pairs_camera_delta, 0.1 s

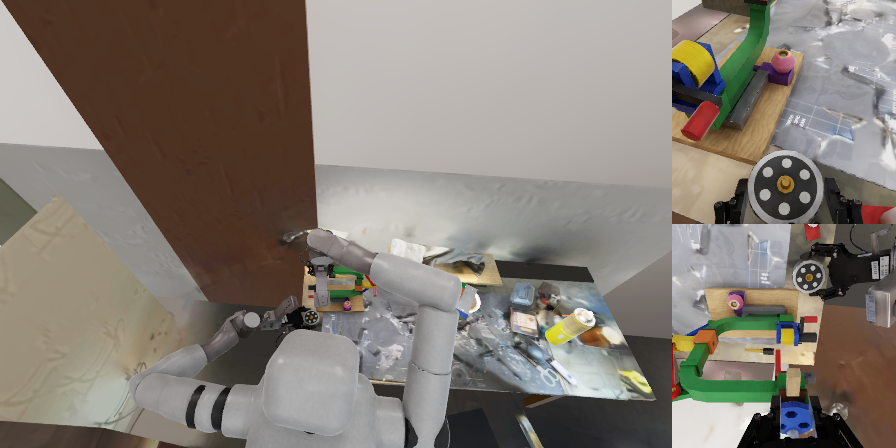R -53 176 1036, -4 44 90, -100 0 -4, 26. L -106 387 1210, 81 13 57, 33 72 -62, 69. Camera 1193, 2 -65 -76

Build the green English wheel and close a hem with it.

R: position x=+0 y=+0 z=+0 rotation rx=+0.0 ry=-0.1 rz=+0.1 grip=-1 | L: position x=+3 y=+0 z=+3 rotation rx=+0.0 ry=-0.1 rz=-0.2 grip=+1
